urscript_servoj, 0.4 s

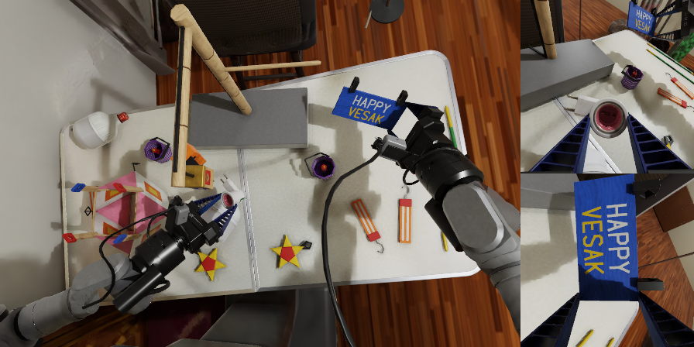R joints -20 -73 39 -84 59 -11 -17, 493 -380 159, 74 34 -58, 68 -35 65, 74. L joints -8 52 -55 -129 -15 30 26, 305 20 175, 63 -63 -45, -59 -77 25, 46. Camera 284 -201 903, 11 19 -98, 0 -98 -19
servoj([-0.3520, -1.2663, 0.6783, -1.4580, 1.0287, -0.1896, -0.3046]) # right
rq_move(74) # right
servoj([-0.1444, 0.9020, -0.9527, -2.2501, -0.2612, 0.5215, 0.4609]) # left
rq_move(142) # left

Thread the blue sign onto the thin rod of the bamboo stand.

servoj([-0.2487, -1.1063, 0.4068, -1.4508, 1.0390, -0.2109, -0.6051]) # right
rq_move(173) # right
servoj([0.1964, 0.8261, -0.7332, -2.2580, -0.4874, 0.2739, 0.3513]) # left
rq_move(252) # left
